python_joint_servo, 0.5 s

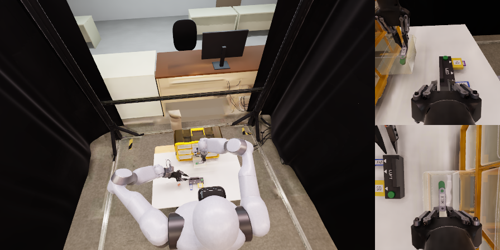R joints 38 84 -115 67 68 -29 -42, 538 -82 77, 0 -1 -100, 100 0 0, 18. L joints -21 -45 104 -85 -56 -17 28, 410 65 67, -2 -76 -65, -100 2 0, 27. Camera -80 74 1383, 63 -3 -78, -9 -100 -3
right.servo_j([0.661, 1.463, -2.007, 1.175, 1.187, -0.510, -0.731])
right.gripper.move(0.018)
left.servo_j([-0.365, -0.787, 1.809, -1.480, -0.986, -0.300, 0.480])
left.gripper.move(0.027)

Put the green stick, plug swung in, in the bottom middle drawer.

right.servo_j([0.611, 1.449, -1.972, 1.150, 1.139, -0.523, -0.727])
right.gripper.move(0.003)
left.gripper.move(0.028)
